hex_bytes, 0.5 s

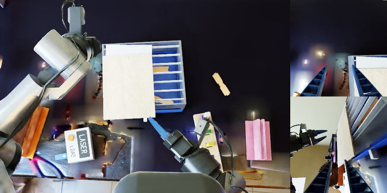R 24 999 179, -67 18 72, 26 97 -1, 28. L -184 965 409, -2 85 52, 100 0 5, 55. Camera 1142, 0 97 25, 100 0 0

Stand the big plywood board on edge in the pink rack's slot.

7A891D82F8AE8199A7B907FF8007FF80080080072A
